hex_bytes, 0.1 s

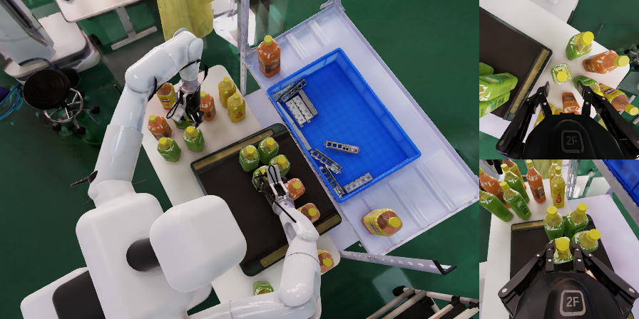R 108 1181 282, -19 72 67, 96 0 28, 30. L -213 1184 499, -13 96 -23, -86 0 51, 65. Camera 1446, 0 96 27, 100 0 0

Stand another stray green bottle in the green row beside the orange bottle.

7D37FF833800800800FFF7FC8017F88008008004D1
